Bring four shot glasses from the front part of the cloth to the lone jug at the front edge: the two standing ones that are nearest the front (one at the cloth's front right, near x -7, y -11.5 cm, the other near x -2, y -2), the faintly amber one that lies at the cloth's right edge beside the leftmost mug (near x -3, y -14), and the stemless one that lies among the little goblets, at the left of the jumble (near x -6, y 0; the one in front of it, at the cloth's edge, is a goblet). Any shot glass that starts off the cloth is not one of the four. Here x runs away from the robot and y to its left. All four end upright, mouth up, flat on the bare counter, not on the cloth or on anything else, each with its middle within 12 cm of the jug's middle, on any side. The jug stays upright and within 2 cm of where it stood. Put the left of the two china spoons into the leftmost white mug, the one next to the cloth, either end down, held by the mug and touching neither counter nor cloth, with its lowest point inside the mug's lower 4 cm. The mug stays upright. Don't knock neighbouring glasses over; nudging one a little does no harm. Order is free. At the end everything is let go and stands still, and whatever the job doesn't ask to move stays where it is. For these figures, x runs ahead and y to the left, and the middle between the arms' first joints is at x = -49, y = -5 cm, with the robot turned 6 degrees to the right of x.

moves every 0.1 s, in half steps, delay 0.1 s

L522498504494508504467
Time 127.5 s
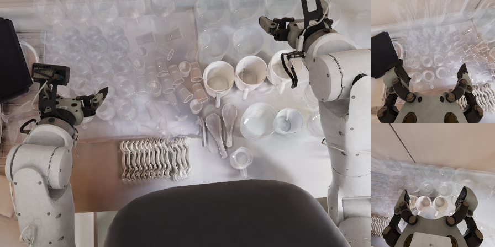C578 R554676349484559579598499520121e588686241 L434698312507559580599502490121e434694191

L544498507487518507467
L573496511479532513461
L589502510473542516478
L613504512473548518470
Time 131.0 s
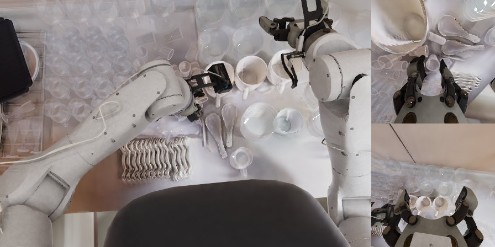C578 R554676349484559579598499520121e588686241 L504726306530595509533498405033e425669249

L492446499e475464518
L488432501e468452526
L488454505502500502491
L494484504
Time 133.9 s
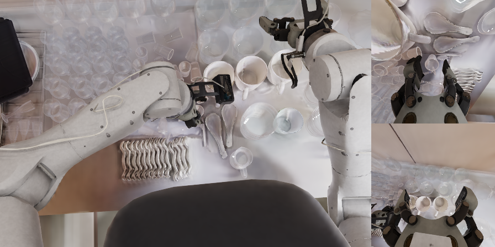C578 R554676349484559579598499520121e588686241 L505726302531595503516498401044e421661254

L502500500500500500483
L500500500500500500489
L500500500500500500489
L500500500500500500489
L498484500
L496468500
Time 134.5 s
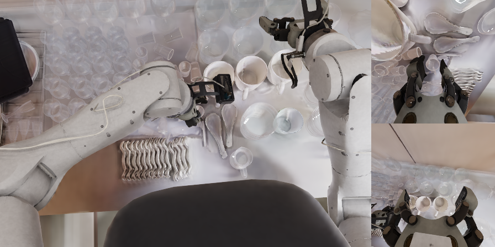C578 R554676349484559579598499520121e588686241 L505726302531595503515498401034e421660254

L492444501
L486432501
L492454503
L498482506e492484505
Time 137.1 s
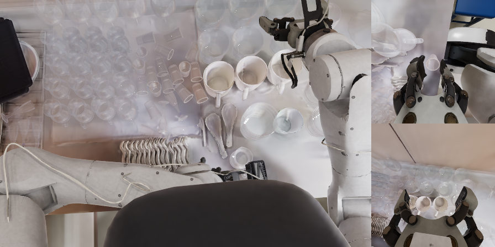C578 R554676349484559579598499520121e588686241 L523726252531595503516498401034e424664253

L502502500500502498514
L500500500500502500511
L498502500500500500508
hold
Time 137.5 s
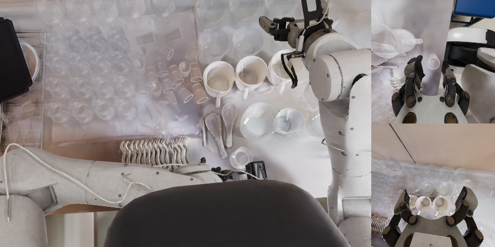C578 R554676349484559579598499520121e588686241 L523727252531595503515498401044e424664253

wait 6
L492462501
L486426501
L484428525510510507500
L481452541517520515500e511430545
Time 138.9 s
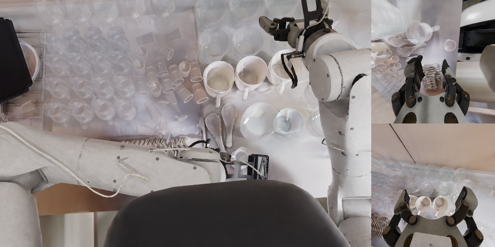C578 R554676349484559579598499520121e588686241 L515713265518597514488516402044e425646262

L457500621534540524495e503426518
L459506621535540522495e499434514
L460516619537540523495
L464522612537540521500
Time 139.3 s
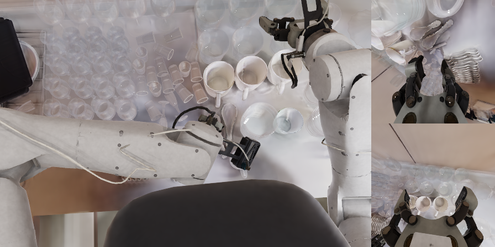C578 R554676349484559579598499520121e588686241 L508713289510593534455535418040e425634265

L471532592537542519500
L478538579537542519500
L487542549529538516500
L496538532525532512500e504516498
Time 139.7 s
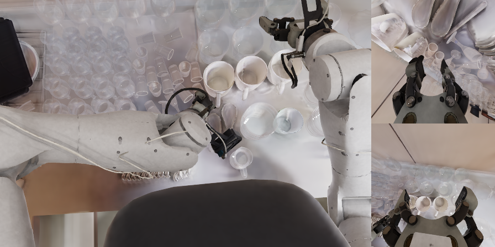C578 R554676349484559579598499520121e588686241 L504719307513583554429546447038e424633265

L499522514514518507500e502516498
L498512500
hold
hold
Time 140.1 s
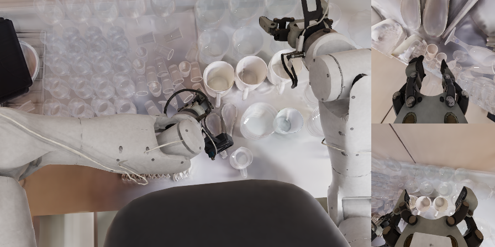C578 R554676349484559579598499520121e588686241 L504723310516579560422547459038e425635265

hold
L507518515
L514540525
L513544521
L511538515
L509526511
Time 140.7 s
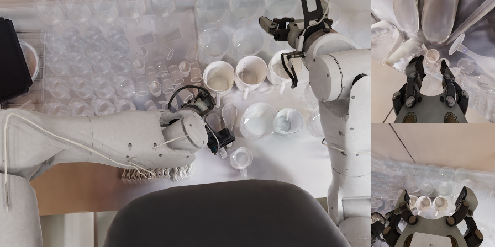C578 R554676349484559579598499520121e588686241 L506729314516579560422547459038e429638266

L508520507
L504510502
L502504500
hold
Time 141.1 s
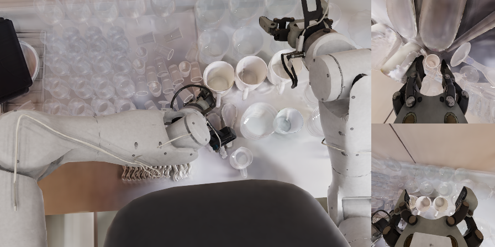C578 R554676349484559579598499520121e588686241 L507732315515579560422547459038e431640266

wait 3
L502502498
L502504498
L502502498500500500484
L500500498500500500484
L500500500500500500490
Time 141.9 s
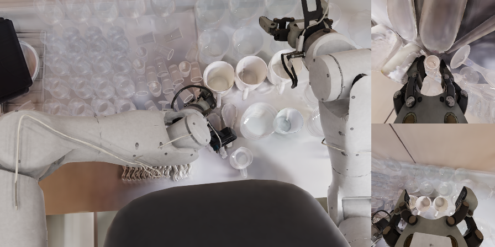C578 R554676349484559579598499520121e588686241 L507733315516579560422547459033e431640266

L500500500500500500490
L500500500500500500490
L498486498
L496474496
L489452491
L483440487
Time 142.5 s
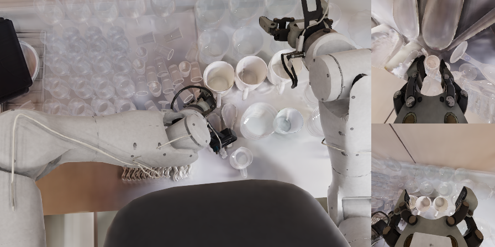C578 R554676349484559579598499520121e588686241 L507730314516579559422546459033e430638266

L491458491
L498484500
hold
hold
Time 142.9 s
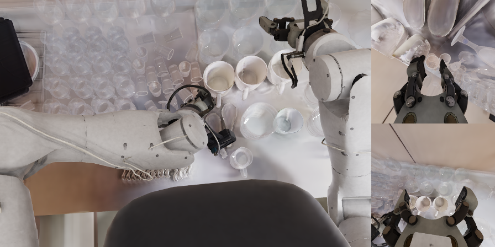C578 R554676349484559579598499520121e588686241 L505724312516579560422547459033e426634266

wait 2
L499484490484500495490
L499470480467502490490
L507454460455502483490
L510454437449500480490
L516466411448498476490
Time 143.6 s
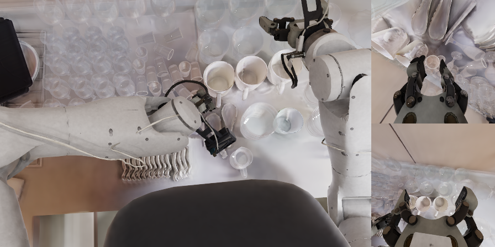C578 R554676349484559579598499520121e588686241 L506719304523590536425540448033e421630264

L517476399448496474490
L516492391448492472490
L518502393448490472490
L517512401448488470490
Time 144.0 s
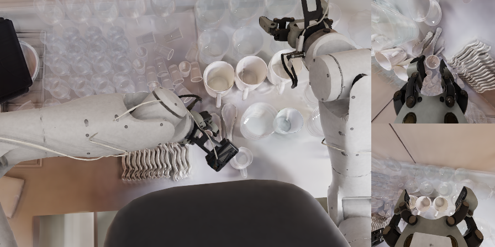C578 R554676349484559579598499520121e588686241 L509715284540592502434530432033e413630261

L516516409450484470490
L513524425450480470490
L515526435450480470490
L509530459452476471490
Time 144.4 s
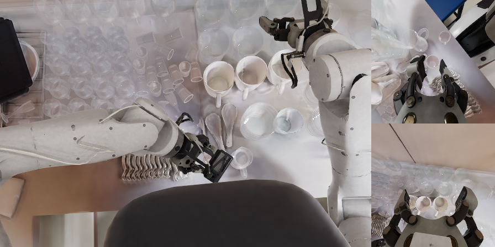C578 R554676349484559579598499520121e588686241 L513719266560577477447516416033e407639256

L506530470454476471490
L501528486465480480490
L500526494477486486490
L502520498488492493490
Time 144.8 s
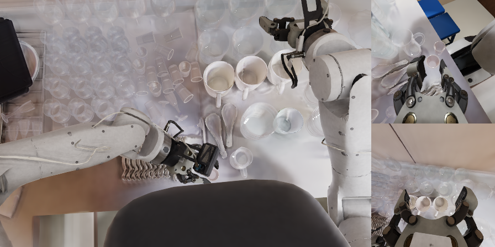C578 R554676349484559579598499520121e588686241 L514724261576557468462499408033e404649251

L500522498
L502510498
L502504500
L502500500500500498514
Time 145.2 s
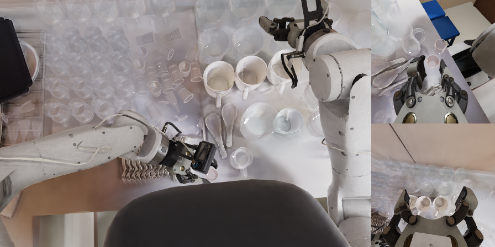C578 R554676349484559579598499520121e588686241 L514727261578554468464496407033e405652250

L502500498500500498512
L502502498500500500509
hold
hold
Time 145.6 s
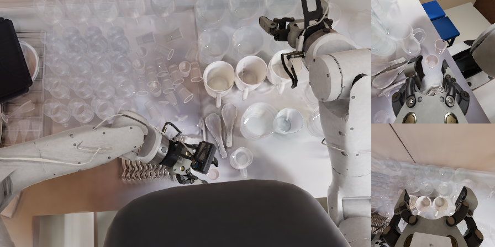C578 R554676349484559579598499520121e588686241 L514727261578554468464497407043e405652250

hold
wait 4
R488502495492486493472 L481474507
R477502490487470487472 L465446514500496500500
R441516480483460483460 L433438517504482504500
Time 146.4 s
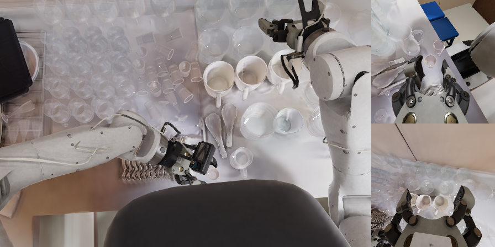C578 R552676348480562576596497528105e588684243 L512724261578554468464496407043e402650248

R410536468479456480474e523460538 L409442508505470508500
R385552458481458481468e516464535 L384448498503470508500
R395556460485464479480 L374448495502474506500
R385560456483464483482 L368452499502474506500
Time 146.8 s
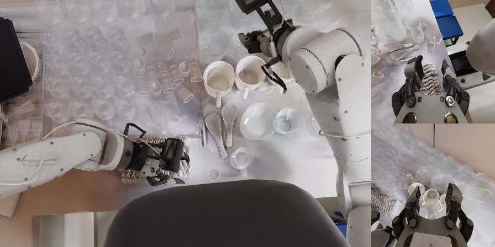C578 R534684341469574559583491555062e590678250 L493713262580558483482497402043e385639234

R381560456483466487491e469480536 L368454497502476506500
R379562457485466487495e469474538 L368456497504478506500
R389564460487468485500 L366458501504476506500
R385564458485466485500 L366462501503474508500
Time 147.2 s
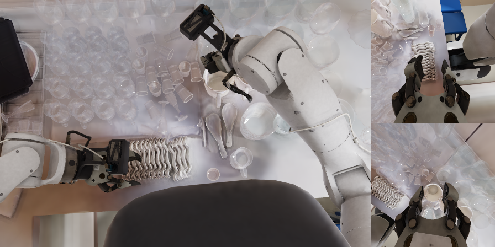C578 R511697333465584542567490574049e583675256 L466704261579561497498497400043e374628209

R381564456483464485500e433472539 L366464501503472508500
R387564458483462485500e431460543 L390474500503470508500
R402562467485460483500 L412486504503468508500
R425554477489472487500 L454494501502482504500e507474460
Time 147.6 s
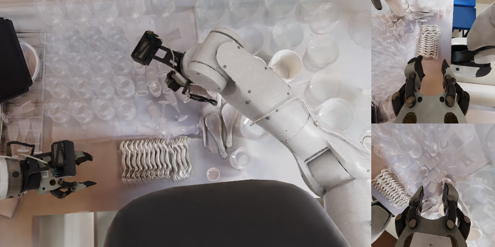C578 R488711324466591523544494590049e570670263 L443698260574566513518499402043e373621187

R443544482493484491500 L484498501500494502500e503482492
R473524490496494496500e481478513 L498502496
R490508495e501482512
R506498506
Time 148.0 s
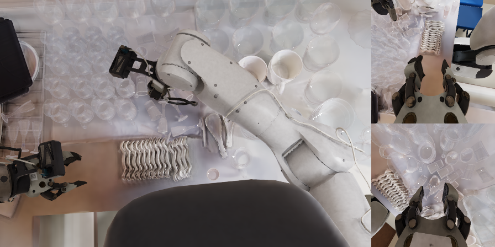C578 R478718321468594514534497594049e561667266 L439698261573566517524499403043e374618183

R502500504
hold
hold
hold
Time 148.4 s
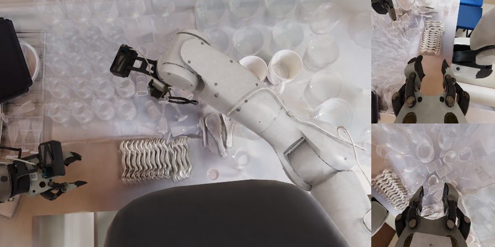C578 R479718321469594515534497594049e561666266 L439698261573566517523500403043e374618183

hold
R496522502
R492544501
R492552497
R492546497e494498502
R494534500e498492506
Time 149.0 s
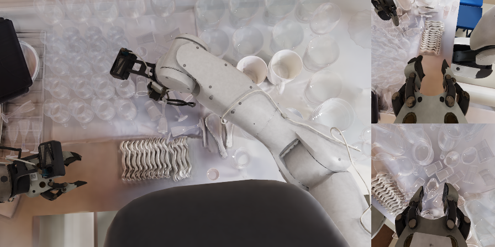C578 R477725322468594515535497594049e560667265 L439698261573567517523499403043e374618183

R502524502
R502512502
R500506500
R500502498500498500473
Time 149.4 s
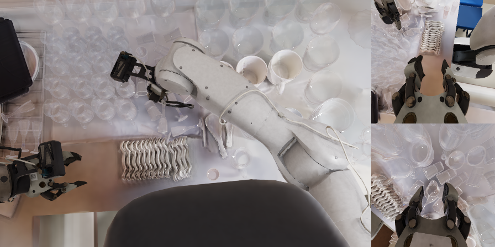C578 R477729322469594515535497594049e559666266 L439698261573567517523499403043e374618183

R500502498500498500473
R500502498500500500482
R500502498500500500489
R500502500500500500489
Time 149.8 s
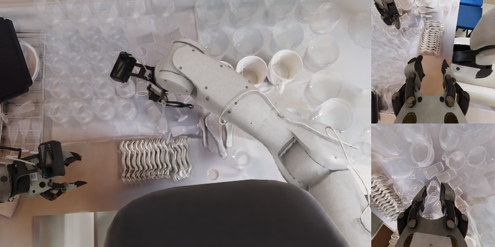C578 R477729322469594515534496594034e559666266 L439698261573567517523499403044e374618183

R502502500500500500489
R500486500
R498470500
R496444502
R498426504
R500448506e511470517
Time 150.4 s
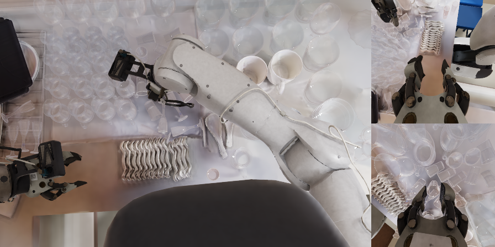C578 R477723321469594514534497594034e560665267 L439698261573567517523499403044e374618183

R500478506e507478513
R504496504
hold
R498496502
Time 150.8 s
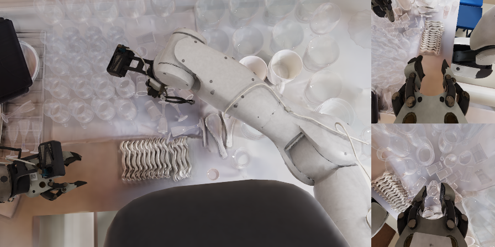C578 R477719322469594515534496594034e562662269 L439698261573567517523499403044e374618183

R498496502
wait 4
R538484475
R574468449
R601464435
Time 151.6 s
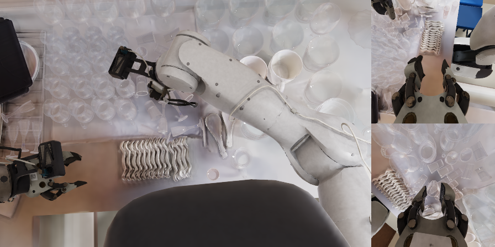C578 R481716318469594515534496594034e567662268 L439698261573567517523499403044e374618183

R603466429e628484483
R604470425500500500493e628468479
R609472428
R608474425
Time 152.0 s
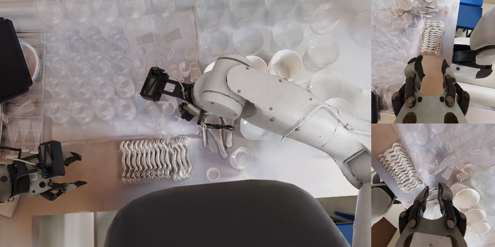C578 R499709303468594514534497594023e589661265 L439698261573567517523499403044e374618183

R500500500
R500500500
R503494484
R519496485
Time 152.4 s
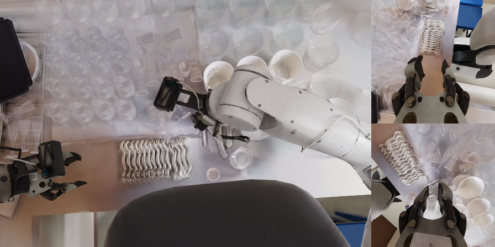C578 R505707298468594515534497594023e596659262 L439698261573567517523499403044e374618183

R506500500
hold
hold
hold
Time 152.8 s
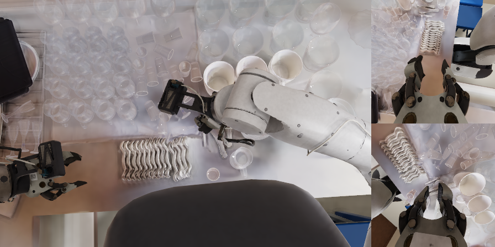C578 R507707298468594515534497594023e599659261 L439698261573567517523499403044e374618183

hold
R496498502504484496523
R494496502509468493523
R480502505513458489517
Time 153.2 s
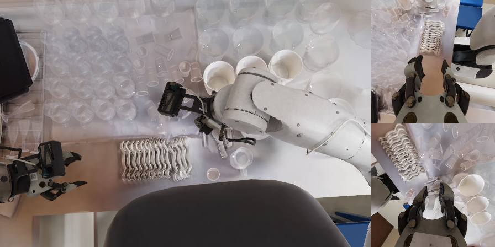C578 R506706298469594514526494596036e598658262 L439698261573567517523499403044e374618183

R469510508517450487500e471454536
R455520509519446487500e461450541
R455526515521448485500
R449536512519448487500
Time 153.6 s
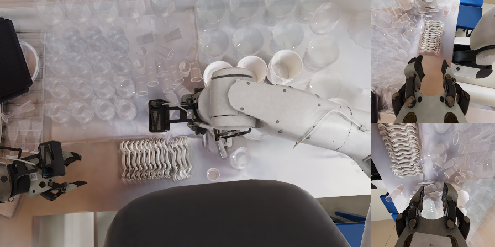C578 R499709300472595515490482598046e592652267 L439698261573567517523499403044e374618183

R445542508519446489500
R451544509519448491500e453486519
R455546507519448491500e459488515
R473538510519454491500
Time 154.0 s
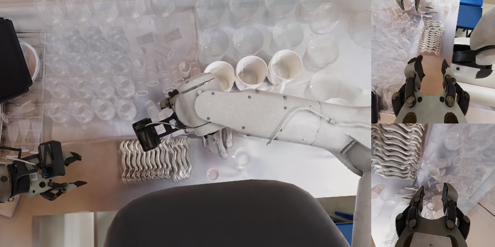C578 R488717302472594518453470583046e583651271 L439698261573567517523499403044e374618183

R484532503514462495500
R494518500506480498500
R498508496500494498500e498492504
Re498488504
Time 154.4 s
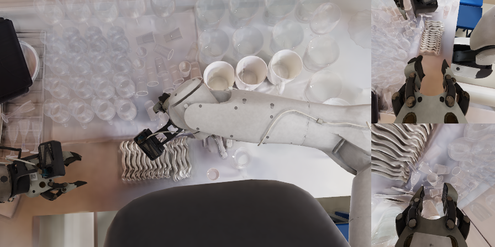C578 R485722303471594520436466569046e580651272 L439698261573567517523499403044e374618183

hold
hold
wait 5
R496524504500496500500
R492546505500492498500
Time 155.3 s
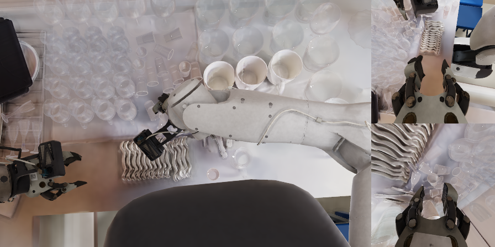C578 R484722303471594520435465568046e579650272 L439698261573567517523499403044e374618183

R494552504
R492544503e480496505
R494532504e483488507
R497522508
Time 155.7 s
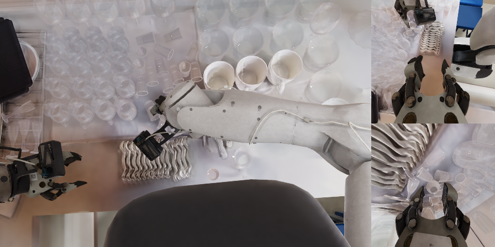C578 R482731303471594518433466566046e576652272 L439698261573567517523499403044e374618183

R498510504
R500504500
R500502498500500500476
R500502498500500500476
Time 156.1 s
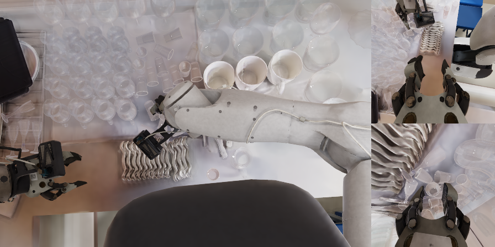C578 R482733304471594519433466566043e574651273 L439698261573567517523499403044e374618183

R500502500500500500484
R500502500500500500488
R500502498500500500488
R500502498500500500488
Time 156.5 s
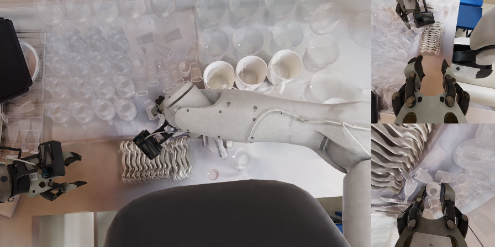C578 R482733305471594519433466566035e575651273 L439698261573567517523499403044e374618183

R504486496
R509470493
R513446493e521456510
R516430495e525444512
R512450503
